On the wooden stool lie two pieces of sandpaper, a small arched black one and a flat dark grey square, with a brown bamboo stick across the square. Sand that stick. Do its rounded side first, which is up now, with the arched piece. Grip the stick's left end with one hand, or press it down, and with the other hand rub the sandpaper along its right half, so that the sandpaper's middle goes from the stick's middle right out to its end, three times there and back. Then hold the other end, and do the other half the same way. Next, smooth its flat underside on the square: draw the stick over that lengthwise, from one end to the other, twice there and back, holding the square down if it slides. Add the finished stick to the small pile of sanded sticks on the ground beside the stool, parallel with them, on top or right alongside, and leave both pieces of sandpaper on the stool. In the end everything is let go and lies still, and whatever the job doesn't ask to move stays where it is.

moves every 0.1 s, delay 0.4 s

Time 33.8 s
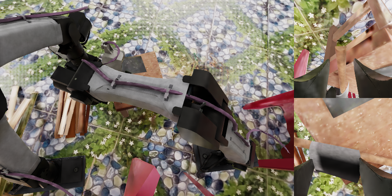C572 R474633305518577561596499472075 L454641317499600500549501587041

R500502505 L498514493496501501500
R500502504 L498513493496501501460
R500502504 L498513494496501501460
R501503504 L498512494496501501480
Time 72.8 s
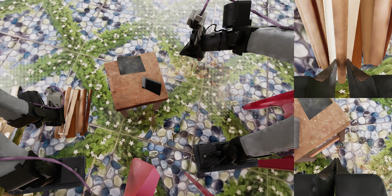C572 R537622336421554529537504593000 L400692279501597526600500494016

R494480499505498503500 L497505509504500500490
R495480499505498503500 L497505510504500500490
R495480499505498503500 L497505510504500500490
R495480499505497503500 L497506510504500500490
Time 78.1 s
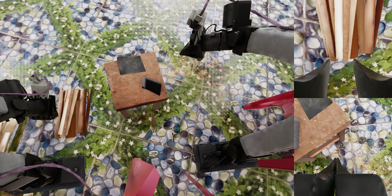C572 R537622336421554529536504593000 L399669284500595532600502495039

R494480499505497503500
R495480499505498503500
R494480499505498503500
R494480499505498503500
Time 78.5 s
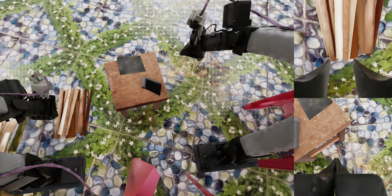C572 R537622336421554529536504593000 L399669284500595532600502495039

R495480499505498503500
R495480499505498503500
R494480499505497503500
R494480499505498503500
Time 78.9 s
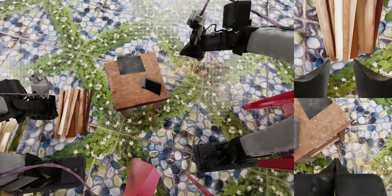C572 R537622336421554529536504593000 L399669284500595532600502495039

R494480499505498503500
R494480499505498503500
R495480499505497503500
done
